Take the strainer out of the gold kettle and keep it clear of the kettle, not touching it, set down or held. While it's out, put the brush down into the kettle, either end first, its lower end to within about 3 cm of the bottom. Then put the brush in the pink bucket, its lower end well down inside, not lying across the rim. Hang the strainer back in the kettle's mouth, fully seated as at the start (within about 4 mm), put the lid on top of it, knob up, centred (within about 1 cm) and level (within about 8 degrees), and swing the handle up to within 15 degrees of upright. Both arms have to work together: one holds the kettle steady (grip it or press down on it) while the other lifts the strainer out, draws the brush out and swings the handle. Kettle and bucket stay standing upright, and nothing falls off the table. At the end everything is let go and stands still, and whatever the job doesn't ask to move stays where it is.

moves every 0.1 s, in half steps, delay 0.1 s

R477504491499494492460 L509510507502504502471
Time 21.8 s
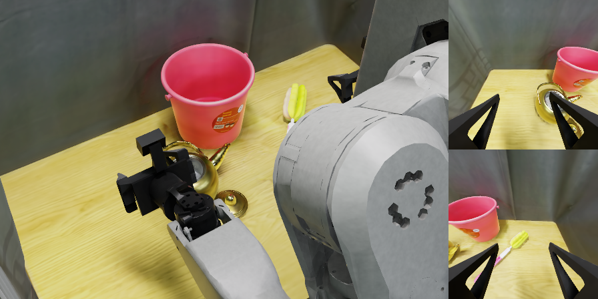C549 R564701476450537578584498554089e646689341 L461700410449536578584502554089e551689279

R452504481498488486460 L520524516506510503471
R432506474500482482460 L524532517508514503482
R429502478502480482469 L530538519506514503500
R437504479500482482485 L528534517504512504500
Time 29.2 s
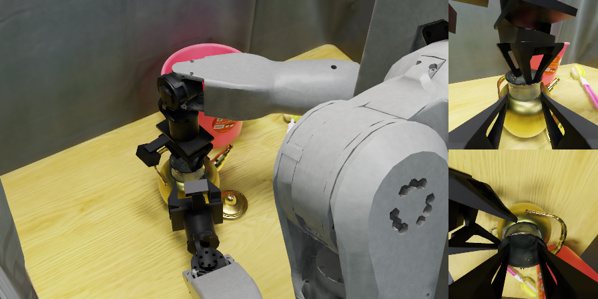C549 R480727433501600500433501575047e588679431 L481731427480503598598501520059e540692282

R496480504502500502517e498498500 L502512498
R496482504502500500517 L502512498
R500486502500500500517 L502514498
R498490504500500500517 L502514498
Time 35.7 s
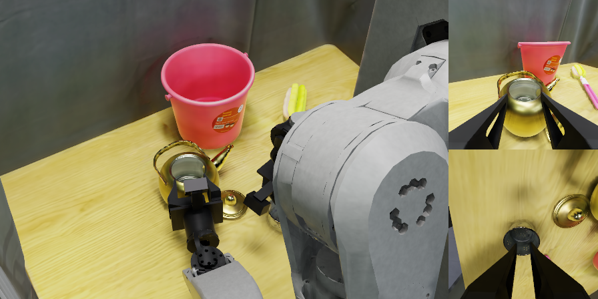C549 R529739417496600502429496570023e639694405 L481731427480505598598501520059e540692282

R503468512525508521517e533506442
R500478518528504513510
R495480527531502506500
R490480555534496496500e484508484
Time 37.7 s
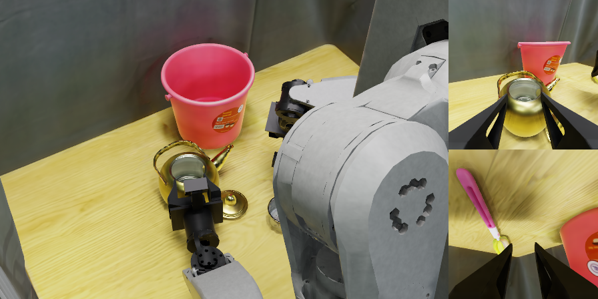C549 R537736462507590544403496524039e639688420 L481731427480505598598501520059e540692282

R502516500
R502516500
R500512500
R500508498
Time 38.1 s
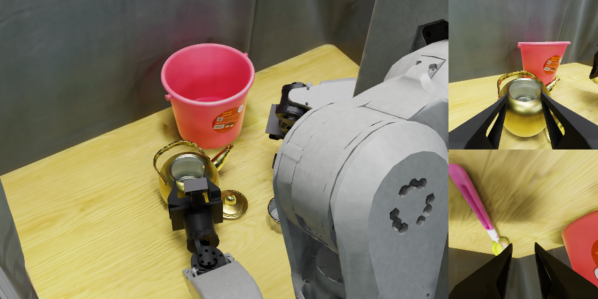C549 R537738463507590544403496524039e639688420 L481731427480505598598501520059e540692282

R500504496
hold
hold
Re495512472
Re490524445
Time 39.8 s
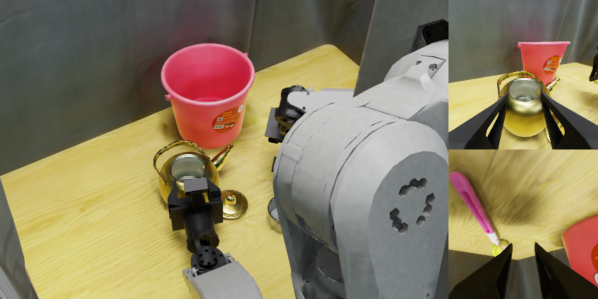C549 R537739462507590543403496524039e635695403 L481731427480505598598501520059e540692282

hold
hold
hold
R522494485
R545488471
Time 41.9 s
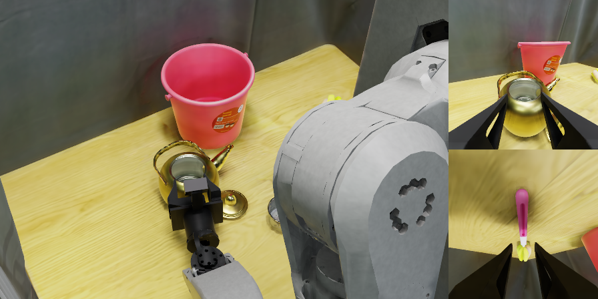C549 R555739452507590543404495526039e652693391 L481731427480505598598501520059e540692282

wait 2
R501526512
R505554524
R511568527
R510562521
R506536513
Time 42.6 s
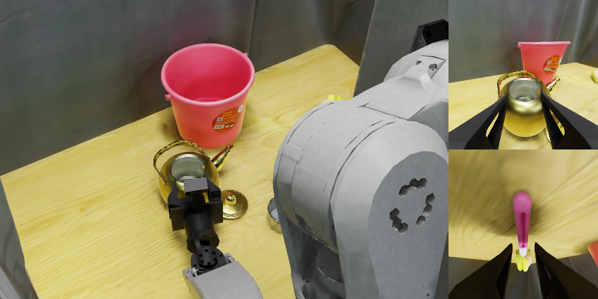C549 R556750455507590544403495525039e652693391 L481731427480505598598501520059e540692282

R503522510500502500491
R501518508500502500491
R501512506500502500464
R500506504500502500470
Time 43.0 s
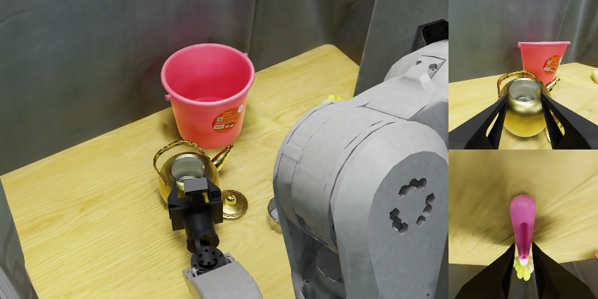C549 R556754456507590543403495525023e652693391 L481731427480505598598501520059e540692282

R498502502502500502484
R500502502500500500491
R502502502500502500491
R502500502500502500491e497502492
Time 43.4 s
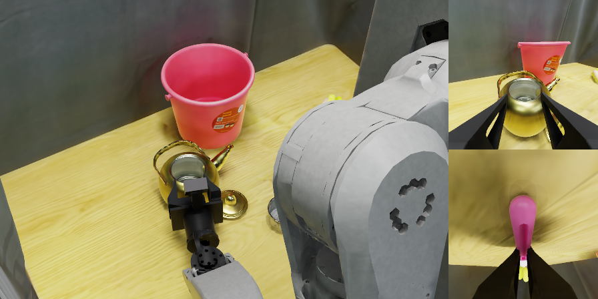C549 R556754456506590544403495525010e651693391 L481731427480505598598501520059e540692282

R502490500
R500480500
R502464498
R502450502
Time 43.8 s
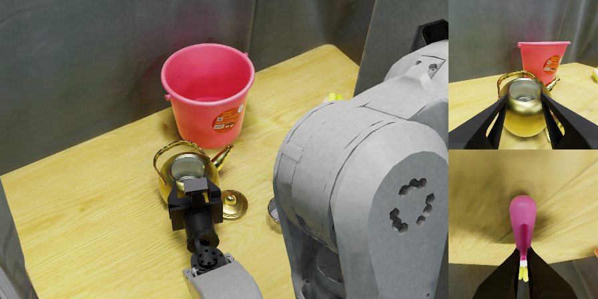C549 R555751456506590544404494526010e651694391 L481731427480505598598501520059e540692282

R500464502
R500486502
hold
hold
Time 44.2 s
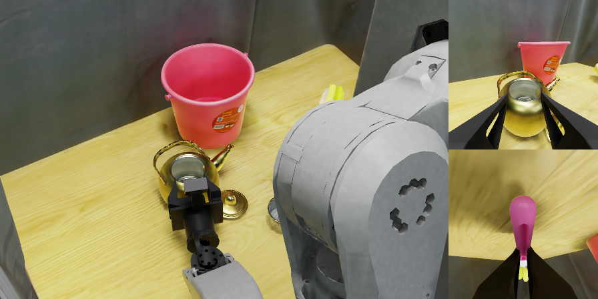C549 R554746457506590544404493526010e651693391 L481731427480505598598501520059e540692282

R498476500497502506491
R492452499494504515491
R478416499493506525491
R467400492491506529491
R452390485493504529491
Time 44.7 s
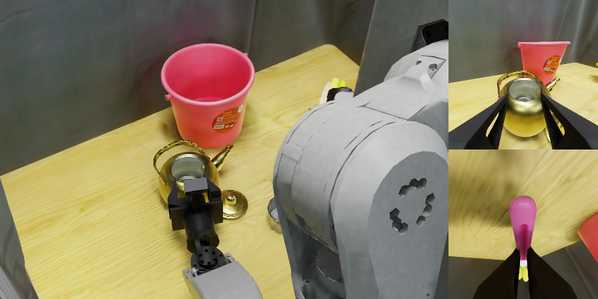C549 R552732457495592539406482530010e651694390 L481731427480505598598501520059e540692282

R444390482493502527491
R431392478493502527491
R425390483493502529491
R423392483493502529491
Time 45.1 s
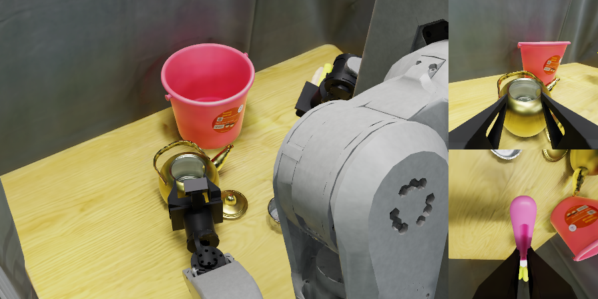C549 R541713453480592534411468533010e645695390 L481731427480505598598501520059e540692282

R419394479491500529491
R415398476489500529491
R413398478490500531491
R411402476486500532491
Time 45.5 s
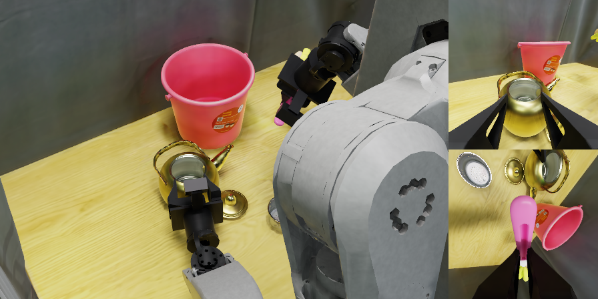C549 R526694448463589528418455536010e631698391 L481731427480505598598501520059e540692282

R410404474482500532491e416502520
R408410472478500533491e416498524
R406412475478498533491
R412426474473498529491
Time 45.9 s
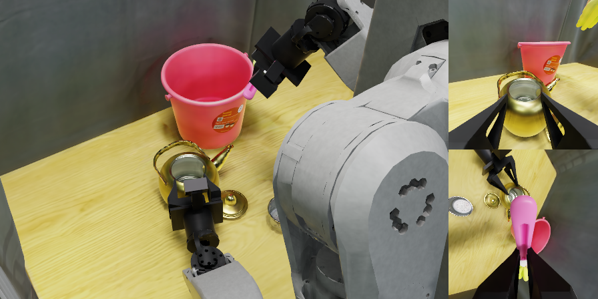C549 R511679443446583516428445542010e616698393 L481731427480505598598501520059e540692282

R414434472467498528491
R421446475465498524491e445488529
R427454478464500522491e462488541
R440466489468500518491
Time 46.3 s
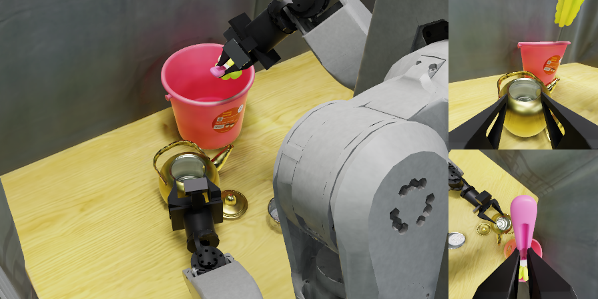C549 R494667436432573495437445555010e601697393 L481731427480505598598501520059e540692282

R447476494465502514491
R445486476459498513491e471492509
R447488476459498513491e484492520
R463502494462500506491
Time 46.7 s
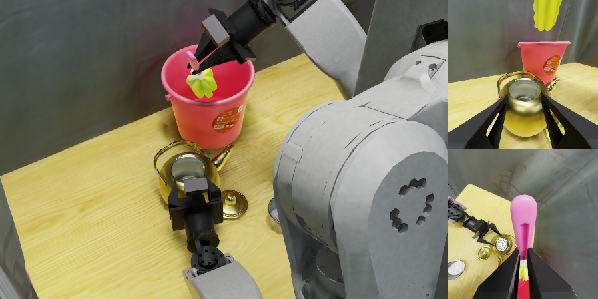C549 R484663432425562476442455568010e595695395 L481731427480505598598501520059e540692282

R470514503462504502491
R470520487458500501491e492498501
R471524477458500501491e505500509
R485540496461502496491
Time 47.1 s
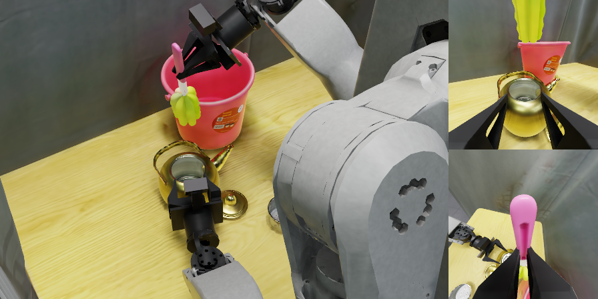C549 R477665430424551460443475578010e592694395 L481731427480505598598501520059e540692282

R491544511465504494491
R492526499475502497491e518502514
R492520487482500498491e529502525
R504522496486500498491
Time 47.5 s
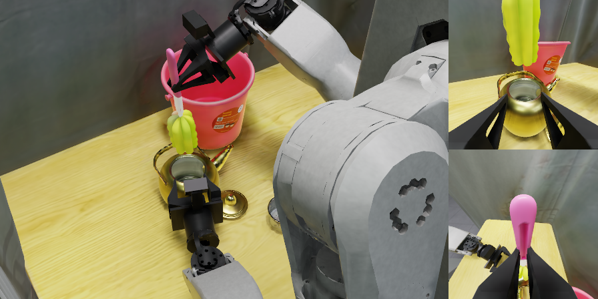C549 R475672428425542449442495581010e594695396 L481731427480505598598501520059e540692282

R506526515487504495491
R498516504492502497491e516500516
R497510494e521500522
R502514496
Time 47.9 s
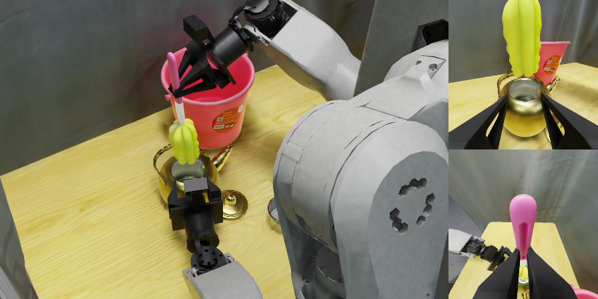C549 R475676429425540447443501582010e597695399 L481731427480505598598501520059e540692282

R503514510
R498516504
R498516500
R498510500e511500511
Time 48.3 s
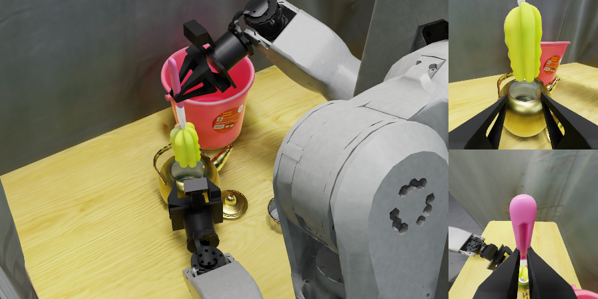C549 R476679431425541449444500583010e599695401 L481731427480505598598501520059e540692282

R500504498e511500511
hold
hold
hold
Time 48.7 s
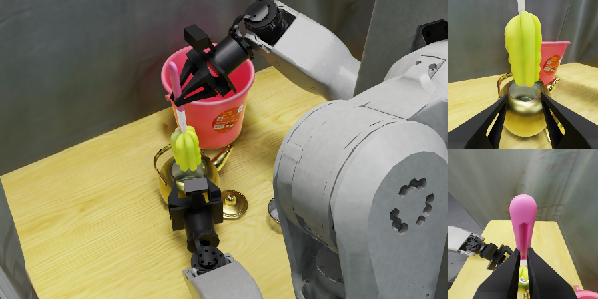C549 R476680431425541449444501583010e601695401 L481731427480505598598501520059e540692282

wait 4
R500506504
R499512508
R501528508
R500542504
R502552500
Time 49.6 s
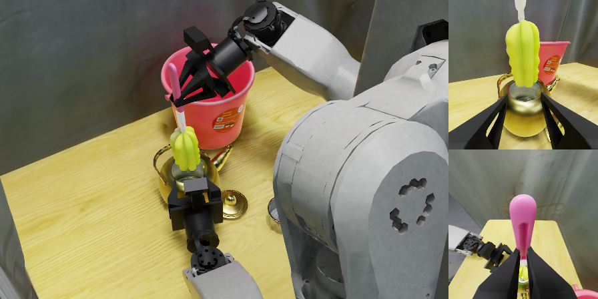C549 R476683432424541449444500583010e601695401 L481731427480505598598501520059e540692282

R502558496
R502558496
R502550496
R502540496
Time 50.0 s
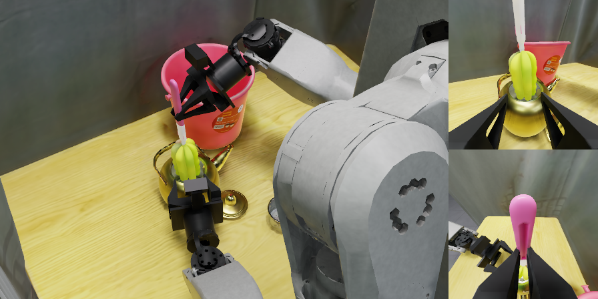C549 R476694432424541449444500583010e602696399 L481731427480505598598501520059e540692282

R502530496
R502520498
R502518498
R500516498
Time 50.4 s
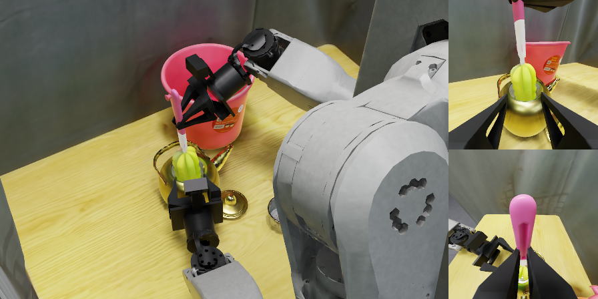C549 R476698432424541449444500583010e603696398 L481731427480505598598501520059e540692282

R500518496e511500505
R502518496e511500505
R504520498
R502516500
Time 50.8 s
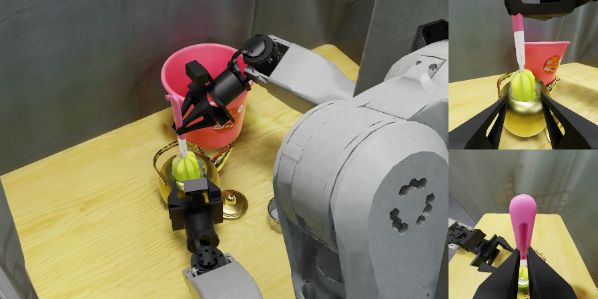C549 R476701432425541449444500583010e604696398 L481731427480505598598501520059e540692282

R500510498
R502504498
hold
hold
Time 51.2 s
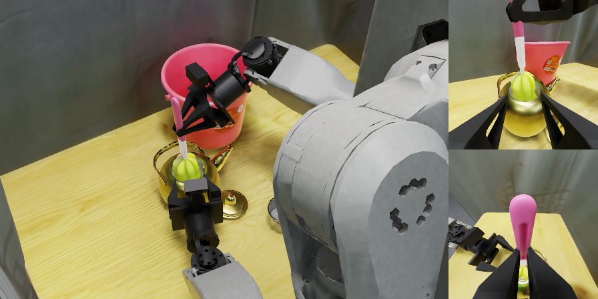C549 R476702432425541449444501583010e604696398 L481731427480505598598501520059e540692282

R500486498 L500502500
R500468498 L500504500
R500442498 L500504500
R502428498
R500438502
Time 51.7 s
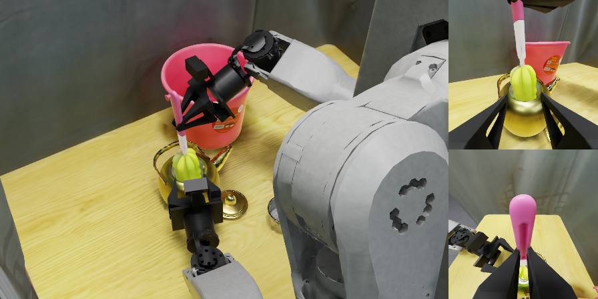C549 R476696431424541449445501583010e604696399 L481731427480505598598501520059e540692282

R500438502
R502434500
R502422500
R498442502504500502491
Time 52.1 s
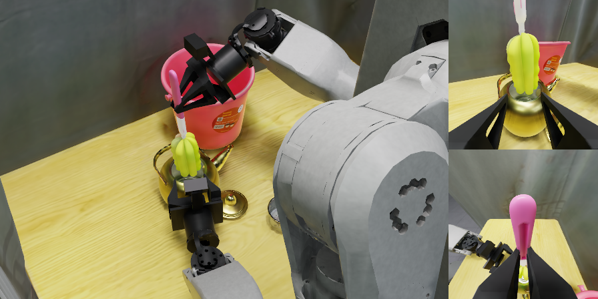C549 R476683431425541449444501583010e602695402 L481731427480505598598501520059e540692282

R499446508506504501491
R501438512508506499491
R504426516510508499491
R502444514508504499491
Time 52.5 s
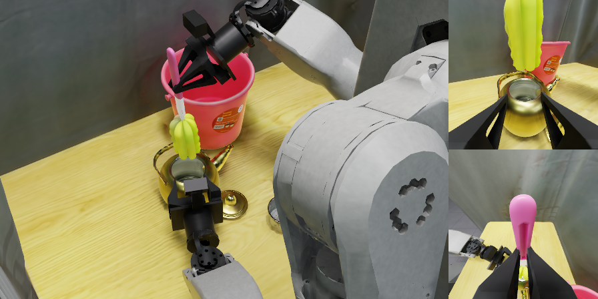C549 R476672433423543453447499585010e600694405 L481731427480505598598501520059e540692282

R503452526508504499491
R505456542510508497491
R508448553514510496491
R506456538510506499491
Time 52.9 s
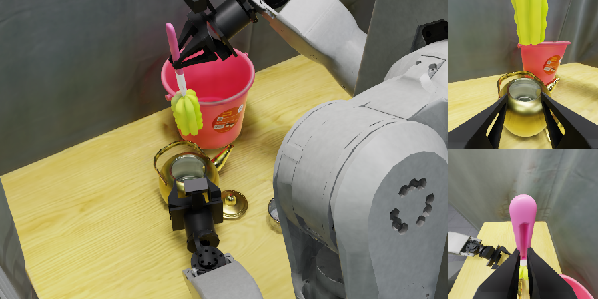C549 R476662439422547459451495587010e598692412 L481731427480505598598501520059e540692282

R505470546510506499491e487488526
R507484560512508497491e491486527
R507484574512510497491
R504484548508506497491
